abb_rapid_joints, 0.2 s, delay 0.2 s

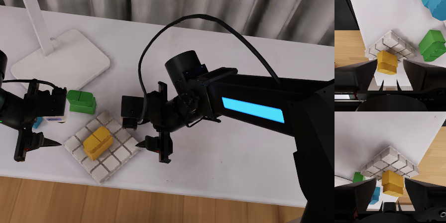R joints 27 113 62 -22 -30 -59, 302 9 90, -1 57 -82, -100 -2 0, 49. L joints 5 108 55 -40 35 96, 298 185 89, 2 -58 -82, 100 2 1, 49. Camera 13 9 739, 47 -7 -88, 1 -100 9
T_ROB_R: MoveAbsJ [26.6,112.7,61.8,-22.4,-30.0,-59.2], vmax, fine, tool0;
T_ROB_R: g_MoveTo 49.2;
T_ROB_L: MoveAbsJ [5.5,108.0,55.3,-39.5,34.7,95.9], vmax, fine, tool0;
T_ROB_L: g_MoveTo 49.2;

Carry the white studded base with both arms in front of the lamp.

Stop;
